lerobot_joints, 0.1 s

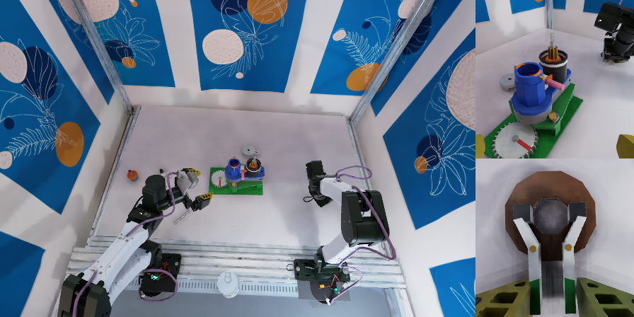R joints 5 93 44 -29 27 65, 294 -358 16, 23 -43 -87, -89 -46 0, 26. L joints -16 42 21 6 38 10, 233 135 201, 55 -80 -24, -82 -57 0, 88. Camera -165 18 991, 55 0 -84, 4 -100 3
{"right_j1.pos": 5.1, "right_j2.pos": 92.6, "right_j3.pos": 44.0, "right_j4.pos": -28.5, "right_j5.pos": 27.0, "right_j6.pos": 65.2, "right_grip.pos": 28, "left_j1.pos": -16.0, "left_j2.pos": 42.2, "left_j3.pos": 20.5, "left_j4.pos": 5.6, "left_j5.pos": 37.8, "left_j6.pos": 10.0, "left_grip.pos": 95}

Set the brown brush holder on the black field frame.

{"right_j1.pos": 5.3, "right_j2.pos": 92.3, "right_j3.pos": 44.4, "right_j4.pos": -29.8, "right_j5.pos": 27.1, "right_j6.pos": 65.3, "right_grip.pos": 15, "left_j1.pos": -16.0, "left_j2.pos": 42.2, "left_j3.pos": 20.5, "left_j4.pos": 5.6, "left_j5.pos": 37.8, "left_j6.pos": 10.0, "left_grip.pos": 95}
